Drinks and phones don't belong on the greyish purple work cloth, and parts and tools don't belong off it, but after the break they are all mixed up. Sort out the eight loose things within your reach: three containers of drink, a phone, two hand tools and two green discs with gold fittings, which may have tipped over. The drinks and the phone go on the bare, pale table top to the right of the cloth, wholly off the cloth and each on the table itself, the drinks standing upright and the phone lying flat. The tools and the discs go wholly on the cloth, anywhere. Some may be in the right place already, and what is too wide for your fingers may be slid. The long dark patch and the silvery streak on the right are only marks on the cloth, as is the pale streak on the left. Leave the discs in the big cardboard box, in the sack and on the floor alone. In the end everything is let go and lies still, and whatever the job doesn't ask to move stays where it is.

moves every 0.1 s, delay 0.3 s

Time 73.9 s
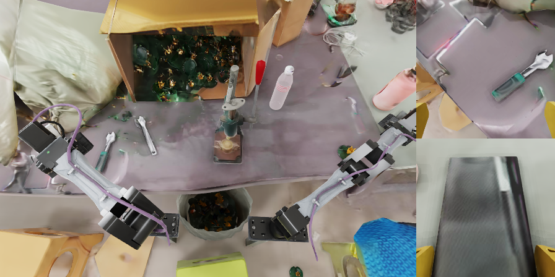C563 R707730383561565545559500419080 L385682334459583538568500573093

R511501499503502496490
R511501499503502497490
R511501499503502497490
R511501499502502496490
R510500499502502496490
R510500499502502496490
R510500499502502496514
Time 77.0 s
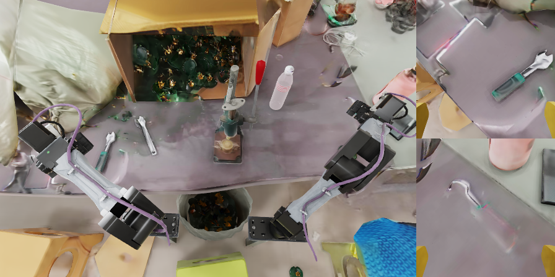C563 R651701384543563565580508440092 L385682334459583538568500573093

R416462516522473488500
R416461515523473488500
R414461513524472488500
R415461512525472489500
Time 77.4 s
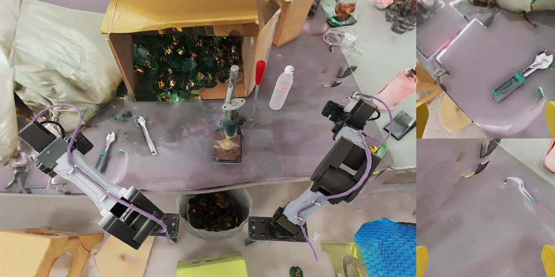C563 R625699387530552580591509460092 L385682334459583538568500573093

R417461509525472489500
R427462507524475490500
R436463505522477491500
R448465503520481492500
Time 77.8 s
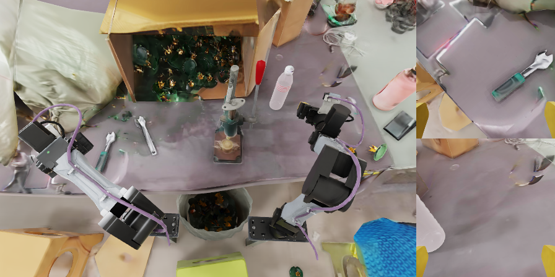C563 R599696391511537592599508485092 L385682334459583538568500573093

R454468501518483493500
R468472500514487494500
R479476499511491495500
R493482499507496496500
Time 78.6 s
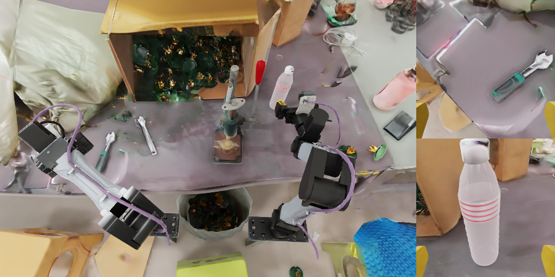C563 R581690393493520598600503506092 L385682334459583538568500573093

R497489499503498498500
R497489499503498498500
R497489499503498498500
R497489499503498498500
R497490499503498498500
R497491499503498498500
R497494499502498498500
R497495500
R497495500
R497495500
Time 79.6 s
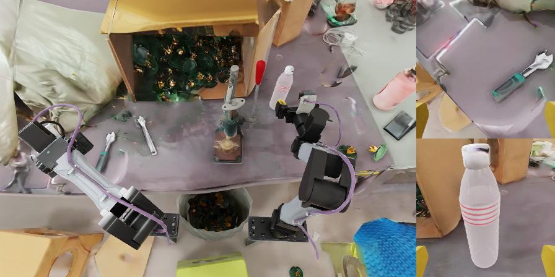C563 R581689393493519598600502506092 L385682334459583538568500573093

R497495500
R497495500
R498496500
R498497500
R499498500
hold
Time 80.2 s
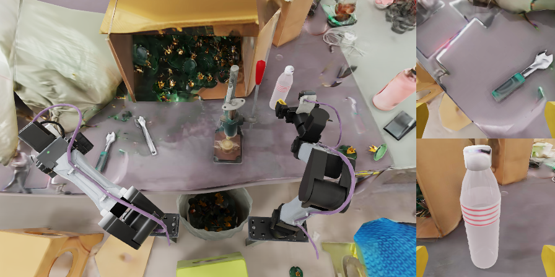C563 R580688393492518598600501507092 L385682334459583538568500573093

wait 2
R498502514501500500500
R496505527502500500500
R496509538
R495516543
R497518542
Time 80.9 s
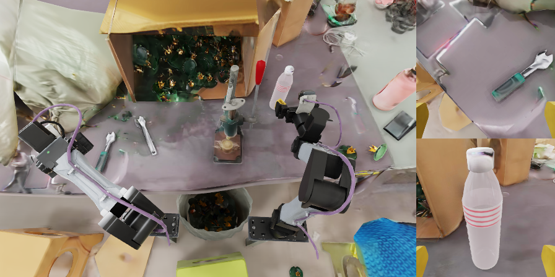C563 R580687395491517598600500509092 L385682334459583538568500573093

R500516540501504501500
R501513535501504501500
R502514529500504502500
R502514525500504502500
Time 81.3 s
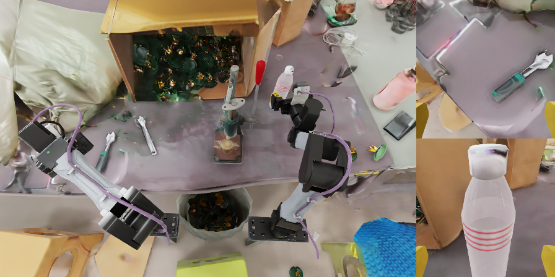C563 R577691407488517598599500512092 L385682334459583538568500573093

R502514522499504502500
R501515519499504502500
R501515516498504502500
R502516515498504503500
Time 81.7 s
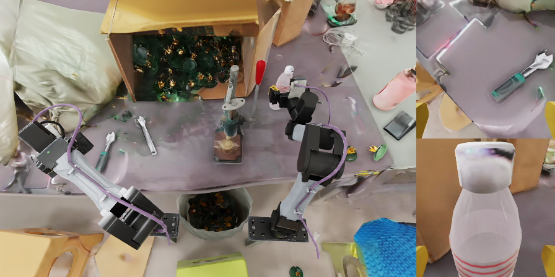C563 R577693415489516598599499511092 L385682334459583538568500573093

R502516514498503503500
R502518514497503503500
R502517509497503503500
R503517506496502502500
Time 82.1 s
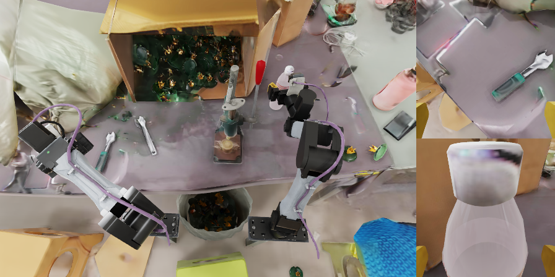C563 R577693418489515598599498511092 L385682334459583538568500573093

R502517504496502502500
R502517504496502502500
R503517504496503502500
R503517504496503502500
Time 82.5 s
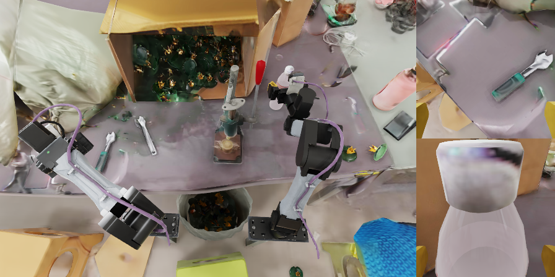C563 R577693419489515598599498511092 L385682334459583538568500573093

R502517504496503502500
R502517504496502502500
R502517504496502502500
R503517504496503502500
R503517504496503502500
R502517504496502502500
R502517504496502503500
R502517504496503502500
R503517504496503502500
R502517504496502502500
R502517504496502503500
R503524506495503503500
R504531507493504504500
R504531507493504504500
R504527506494504504500
R503514504497503503500
R501505502499502502500
R502505502499502502500
R502506502499502502500
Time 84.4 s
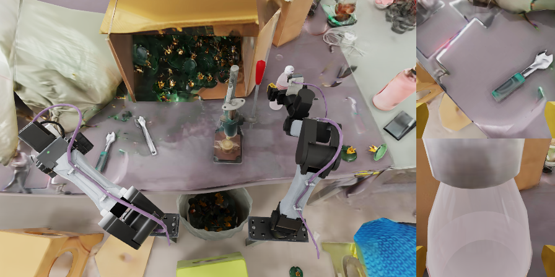C563 R577696419490517598599499511092 L385682334459583538568500573093

R502506502498502502500
R502506502498502502500
R502506502499503502500
R502506502498503502500
R502506502498503502500
R502506502499502502500
R502505502499502502500
R501506502499502502500
R502506502498502502500
R502506502498502502500
R502505502499503502500
R502504502499503502460
R502502502498503502460
R502502502498502502460
R502502502499502502460
R502502502499502502460
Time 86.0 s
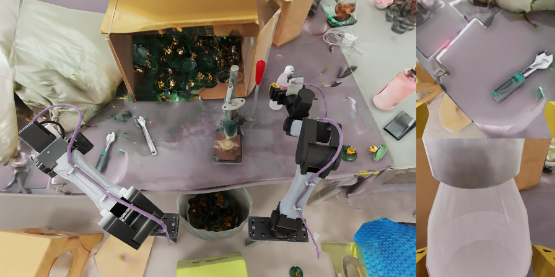C563 R577696419489517598599499511061 L385682334459583538568500573093

R502502502498503502460
R503502502498503502490
R502502502498503502490
R502502502499502502490
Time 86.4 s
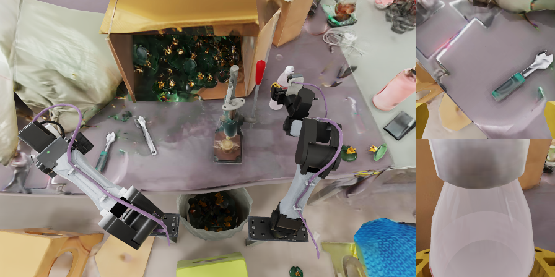C563 R577696419489517598599499511061 L385682334459583538568500573093

R502502502498502502490
R502502502498502502490
R502502502498503502490
R503502502498503502490
R503502502498503502490
R502502502499502502490
R502459504507502500490
R502416506517502499490
R510386503520504498490
R517357500526506497490
R539357493528511496490
R560371484528517495490
R578402477523522496490
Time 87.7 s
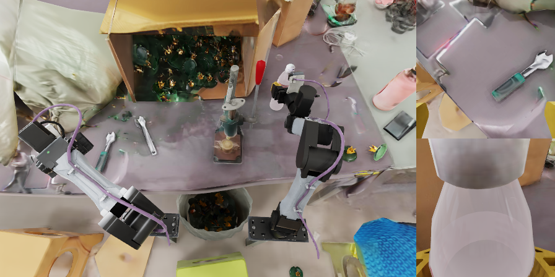C563 R577689419489521597599501511061 L385682334459583538568500573093

R585430475517524498490
R583445475514524498490
R578446474514523498490
R575439473517522496490
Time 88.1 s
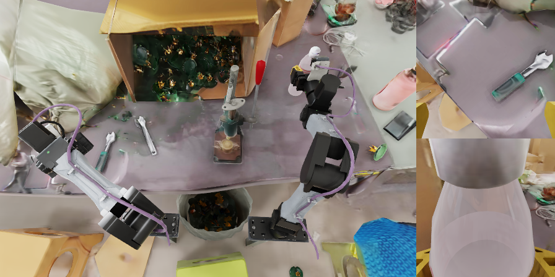C563 R597667413506509599600496494061 L385682334459583538568500573093

R575432472519522494490
R576429472520523493490
R578426472520523491490
R578427472520523490490
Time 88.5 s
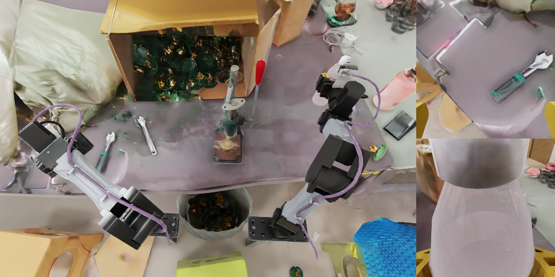C563 R621671404527515595596498473061 L385682334459583538568500573093

R579433473519522490490
R579442473518522491490
R580452473516522492490
R579457471514522493490
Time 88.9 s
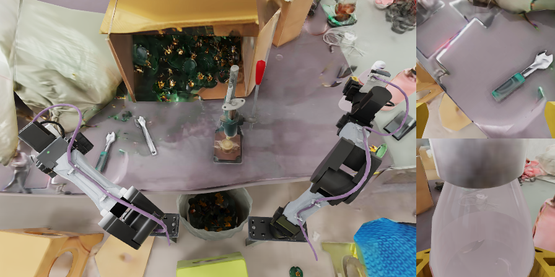C563 R644664393548510587588496453061 L385682334459583538568500573093

R579456469514521492490
R578453467514521491490
R577450465515521489490
R574452462514521488490
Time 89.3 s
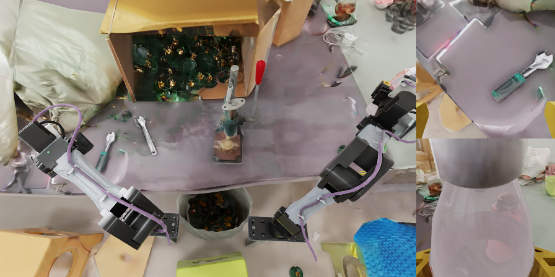C563 R668664384564511576577497436061 L385682334459583538568500573093

R572456459514520488490
R570465457513519489490
R569472456512519489490
R558483462511517489490
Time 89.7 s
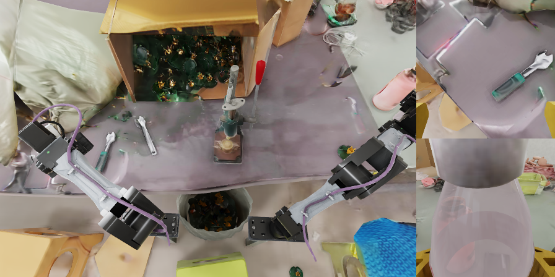C563 R690664372577509563563497423061 L385682334459583538568500573093

R548491469510514489490
R529493483510509489490
R518488494511506487490
R510474502512504484490
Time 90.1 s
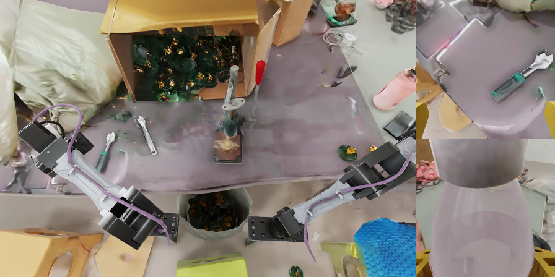C563 R709674358586513549550497413061 L385682334459583538568500573093

R507466504513503482490
R506466503513503482490
R505471503512503484490
R504478502511503486490
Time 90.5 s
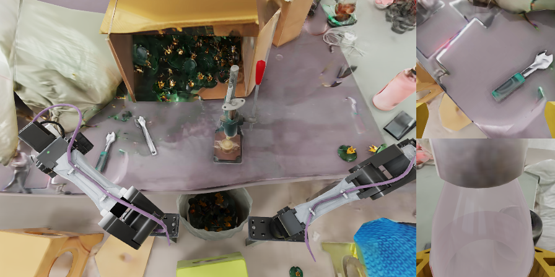C563 R712685355587518546548498412061 L385682334459583538568500573093

R504483502511503488490
R504482502510503488490
R505480503510503489490
R505477503509503489490
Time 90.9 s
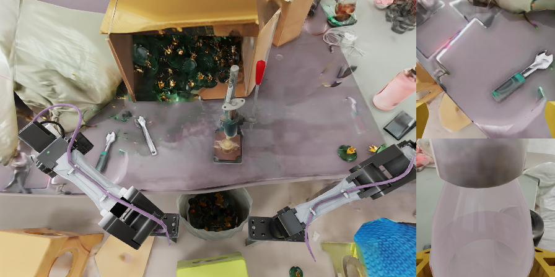C563 R712688355587517546548498412061 L385682334459583538568500573093

R505477503509503489490
R505482502508503491490
R504490502507503493490
R503502502505503497490
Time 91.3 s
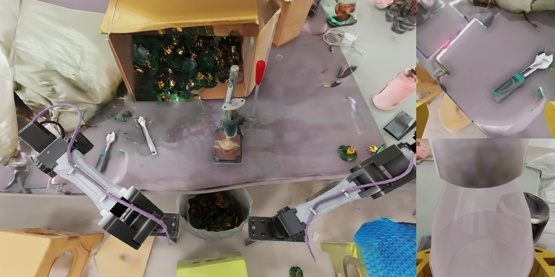C563 R712693355586520546548498412061 L385682334459583538568500573093

R502512501503503499490
R503505501504503498490
R504496502505503496490
R504496502505503496490
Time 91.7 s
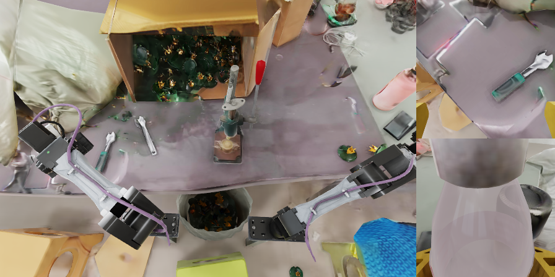C563 R711697355586524546548498412061 L385682334459583538568500573093

R504496502505503496490
R504496502505503496490
R504496502505503496490
R504496502505503496490
R504496502505503496490
R503496502504502496490
R503496502503501496490
R502496502502500497490
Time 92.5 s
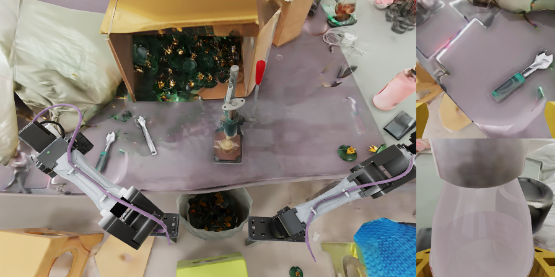C563 R712697355587522545546499411061 L385682334459583538568500573093

R502496502502500497490
R502496502502500497490
R502496502502500497490
R502496502502500497490
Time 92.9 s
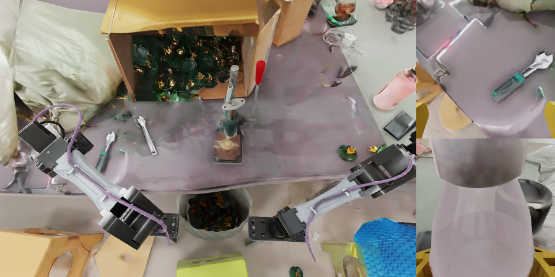C563 R712697355587521544545500411061 L385682334459583538568500573093

R502496502502500497490
R501496502502500498490
R501496501
R501496501
R501496501
R501497501501500498532
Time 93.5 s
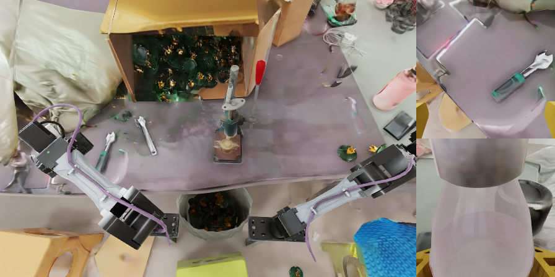C563 R712697355587520544545500411061 L385682334459583538568500573093

R501496501501500498532
R501497501501500498528
R500505501
R499510500498500504500
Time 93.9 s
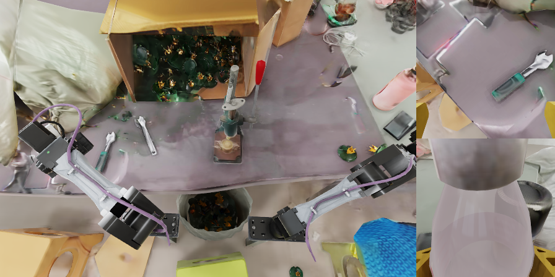C563 R713695355588516545545500411091 L385682334459583538568500573093

R499513500498500505500
R499514500497500505500
R499513500497500505500
R499514500497500505500
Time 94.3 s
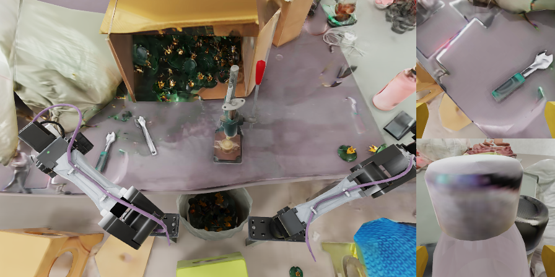C563 R713693356588513545545500411092 L385682334459583538568500573093

R490503495497500506500
R481492490496500508500
R470474484496500508500
R462453480497500506500
R458440478498500504500
R456444477498500504500
R456472477496500506500
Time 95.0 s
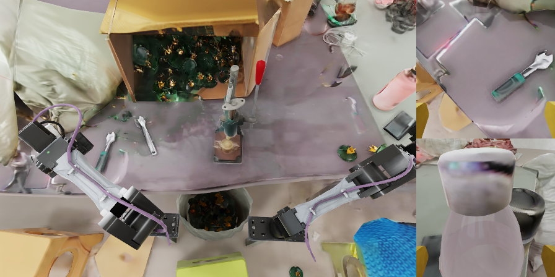C563 R707688353588516545545500411092 L385682334459583538568500573093

R457499477495500509500
R470521484494500511500
R482526490494500511500
R492529496495500509500
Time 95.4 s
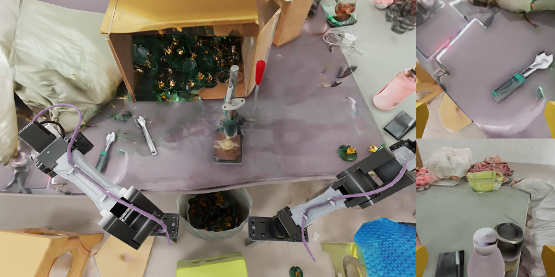C563 R694665347589508545545500411092 L385682334459583538568500573093

R495532497496500508500
R495530497496500507500
R496525498496500506500
R497522498496500506500
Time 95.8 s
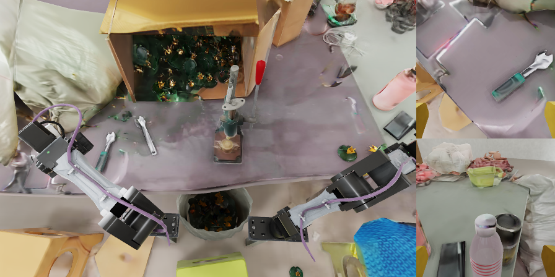C563 R692669345588512545545500411092 L385682334459583538568500573093

R497522498496500507500
R497524498496500507500
R497524498496500507500
R497524498496500507500
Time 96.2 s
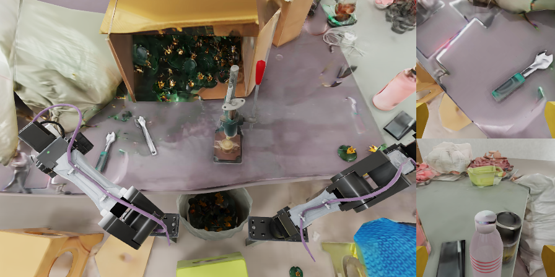C563 R691669345589511545545500411092 L385682334459583538568500573093

R497524498496500507500
R497525498496500508500
R497523498496500507500
R498521499496500507500
R498521499496500507500
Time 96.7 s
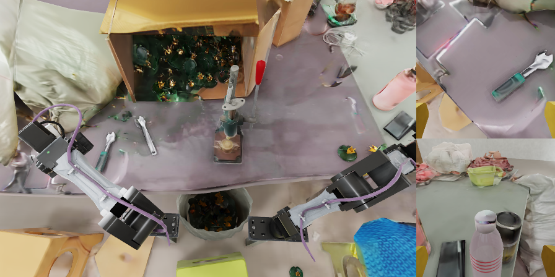C563 R691669345589511545545500411092 L385682334459583538568500573093

R498521499496500507500
R498521498496500507500
R498521499496500507500
R498520499496500506500
R498520499496500506500
R498520498496500506500
R498520499496500506500
R498520499496500506500
R498519498496500506500
R498519499496500506500
R498519499496500506500
R498519499496500506500
R498519499496500506500
R498519499496500506500
R498518499497500506500
R498514499497500504500
R499508499
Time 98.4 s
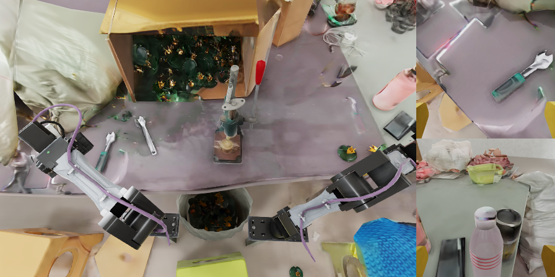C563 R691671345588513545545500411092 L385682334459583538568500573093

R500504500
R500503500
R500502500
hold
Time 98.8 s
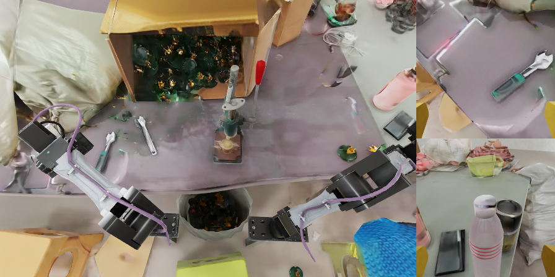C563 R690674345588517545545501411092 L385682334459583538568500573093

hold
hold
hold
hold
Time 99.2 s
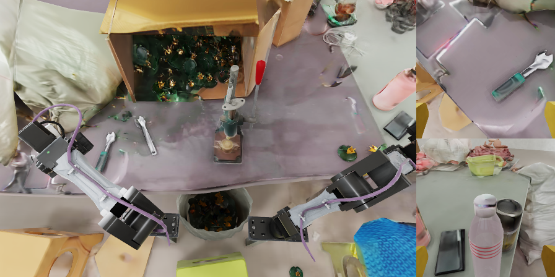C563 R690674345588517545545501411092 L385682334459583538568500573093

hold
hold
hold
hold
